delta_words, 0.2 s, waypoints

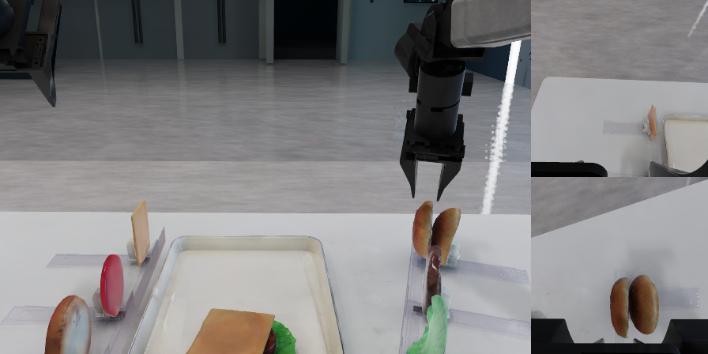R 243 277 677, 14 91 40, 94 0 -34, 32. L -302 117 590, -1 65 76, 100 0 2, 73. Camera 413, 0 35 94, 100 0 0

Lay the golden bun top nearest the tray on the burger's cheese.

R right 3 down 36 away 7 tipnear 1 open 1 L right 0
